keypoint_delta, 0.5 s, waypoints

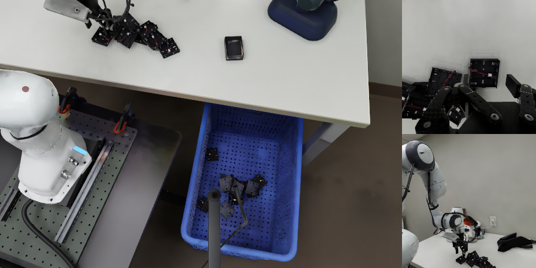R -349 777 713, 1 100 0, -93 1 37, 68. Camera 831, 0 92 39, 100 0 0

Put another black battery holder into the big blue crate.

R501543501502501498493500501
